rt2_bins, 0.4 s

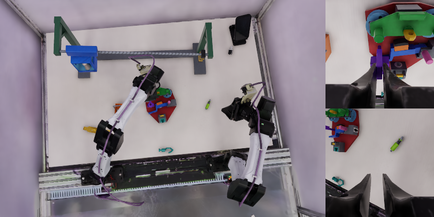R 240 -289 184, 62 49 -61, 18 -85 -49, 20. L 339 44 95, 17 0 -99, 7 -100 1, 8. Camera 40 21 1391, 19 -3 -98, -10 -99 1

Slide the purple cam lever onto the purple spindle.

0 128 128 128 128 128 128 197 128 128 126 128 128 128 255
